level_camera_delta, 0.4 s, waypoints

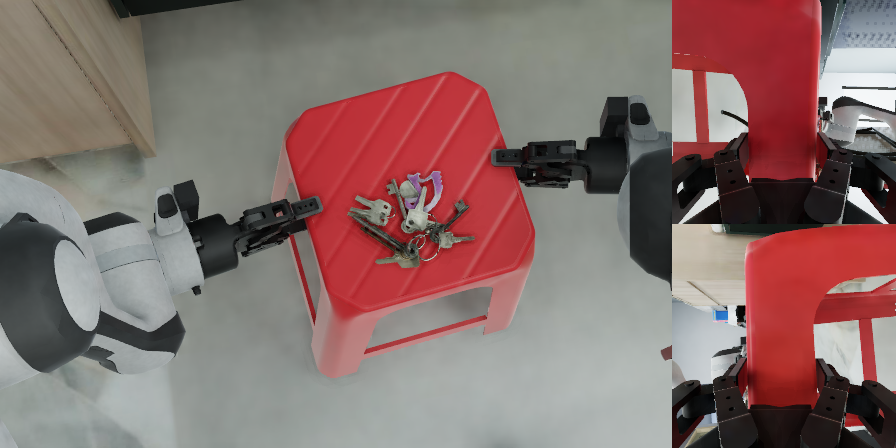R 221 1150 340, -98 17 5, 17 99 -2, 57. L -38 1149 273, 92 18 36, 17 -98 8, 57. Camera 1171, 0 98 22, 100 0 0

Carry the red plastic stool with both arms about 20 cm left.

R349503475500499499460 L349502474501501499459
